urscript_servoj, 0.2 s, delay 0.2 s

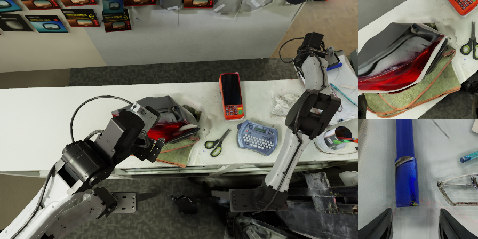R joints -21 150 130 -47 36 46, 510 -577 47, 10 -65 -75, -97 -24 8, 44. L joints -44 64 75 -65 -6 -7, 207 102 282, 49 -34 -80, -57 -82 -1, 98. Camera 45 4 890, 31 1 -95, -2 -100 -1
servoj([-0.3611, 2.6106, 2.2656, -0.8225, 0.6200, 0.8041]) # right
rq_move(140) # right
servoj([-0.7736, 1.1099, 1.3048, -1.1356, -0.0974, -0.1268]) # left
rq_move(0) # left

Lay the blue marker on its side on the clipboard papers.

servoj([-0.3180, 2.1203, 1.9061, -0.8563, 0.6571, 0.8458]) # right
rq_move(11) # right
